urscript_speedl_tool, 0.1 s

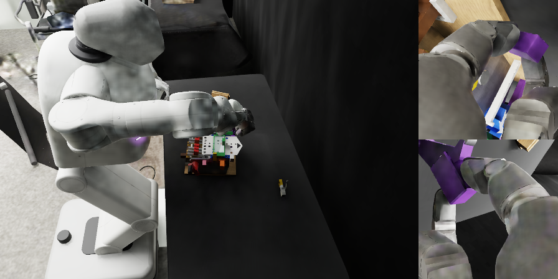R 112 895 939, -25 84 48, -96 -29 2, 15, tips -42 -83 194, -41 -106 195, -24 -78 97, -5 -82 91, 16 -87 80. L -109 1000 1016, 17 89 -42, 92 1 40, 10, tips -41 85 192, -41 103 192, -25 77 99, -5 79 94, 14 83 85. Camera 1058, 0 73 69, 100 0 0

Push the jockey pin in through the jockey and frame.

speedl(in_tool([0.000, 0.000, 0.000, 0.00, 0.00, 0.00]), a=5) # right
rq_move(255) # right
set_thumb([0.000, 0.000, 0.000]) # right
set_index([0.000, 0.000, 0.000]) # right
set_middle([0.000, 0.000, 0.000]) # right
set_ring([0.000, 0.000, 0.000]) # right
set_little([0.000, 0.000, 0.000]) # right
speedl(in_tool([-0.026, 0.055, 0.002, 0.03, 0.12, 0.01]), a=5) # left
rq_move(255) # left
set_thumb([0.000, 0.000, 0.000]) # left
set_index([0.000, 0.000, 0.000]) # left
set_middle([0.000, 0.000, 0.000]) # left
set_ring([0.000, 0.000, 0.000]) # left
set_little([0.000, 0.000, 0.000]) # left
